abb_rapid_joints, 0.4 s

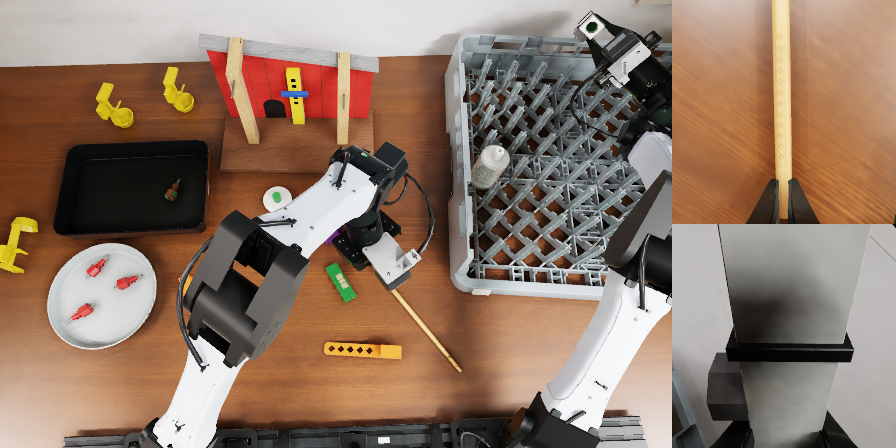R joints -28 149 115 49 -62 -37, 627 -416 218, 81 57 11, 30 -57 76, 24. L joints -37 134 103 -65 19 107, 295 -48 15, -30 -19 -94, -58 81 2, 6. Camera 70 27 792, 36 -1 -93, -4 -100 0
T_ROB_R: MoveAbsJ [-28.1,148.8,114.8,48.9,-62.5,-37.0], vmax, fine, tool0;
T_ROB_R: g_MoveTo 24.3;
T_ROB_L: MoveAbsJ [-37.4,133.7,102.5,-65.3,18.7,107.3], vmax, fine, tool0;
T_ROB_L: g_MoveTo 5.8;

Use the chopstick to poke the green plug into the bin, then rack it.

T_ROB_R: g_MoveTo 11.7;
T_ROB_L: MoveAbsJ [-36.1,121.7,97.2,-68.3,20.5,97.3], vmax, fine, tool0;
T_ROB_L: g_MoveTo 0.0;
